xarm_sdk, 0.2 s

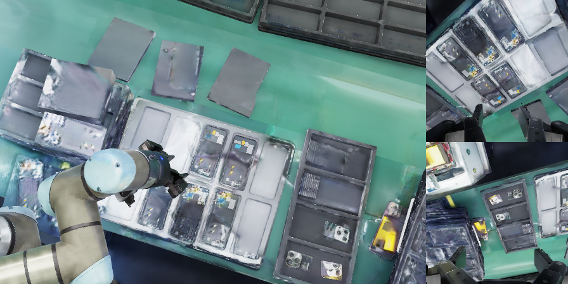R 374 -327 422, 47 0 -88, -2 100 -1, 88. L 443 130 295, 37 -12 -92, 34 94 1, 49. Camera 295 -78 1383, 22 15 -96, 58 -82 0
right.set_servo_cartesian([373.6, -327.3, 421.8, -179.5, 27.8, -178.7])
right.set_gripper_position(850)
left.set_servo_cartesian([443.1, 129.9, 295.1, 179.4, 22.9, 160.1])
left.set_gripper_position(474)

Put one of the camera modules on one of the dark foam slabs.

left.set_servo_cartesian([467.4, 62.4, 259.5, 179.8, 21.5, 150.2])
left.set_gripper_position(481)
